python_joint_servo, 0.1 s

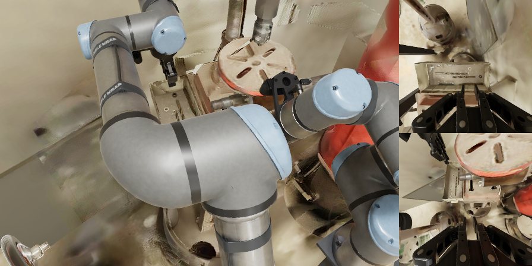R joints -21 -45 -134 -76 69 82, 308 -110 221, 43 8 -90, -24 -95 -20, 21. L joints -104 -122 -68 -80 86 -90, 653 -59 150, -2 -7 -100, 97 -24 0, 29. Camera -23 254 907, 50 -31 -81, -52 -85 0
right.servo_j([-0.371, -0.791, -2.333, -1.335, 1.199, 1.432])
right.gripper.move(0.021)
left.servo_j([-1.810, -2.132, -1.193, -1.390, 1.495, -1.575])
left.gripper.move(0.029)

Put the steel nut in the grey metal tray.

finish()
